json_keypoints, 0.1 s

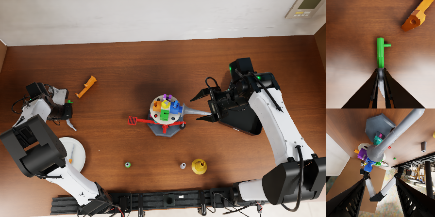R 288 -98 228, 1 75 -66, -91 -26 -31, 64. L 377 442 14, 26 1 -96, 3 -100 -1, 11. Camera 30 31 903, 37 -2 -93, -5 -100 0
{"right": {"points": [286.5, -187.4, 307.7, 326.1, -86.6, 241.1, 249.6, -108.7, 215.1]}, "left": {"points": [345.1, 440.6, 129.7, 377.2, 426.4, 13.9, 376.3, 457.7, 14.0]}}

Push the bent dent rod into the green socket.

{"right": {"points": [286.7, -187.2, 307.9, 326.3, -86.3, 241.3, 249.2, -108.7, 215.1]}, "left": {"points": [340.6, 435.6, 161.0, 369.2, 425.1, 44.5, 368.2, 445.1, 44.2]}}
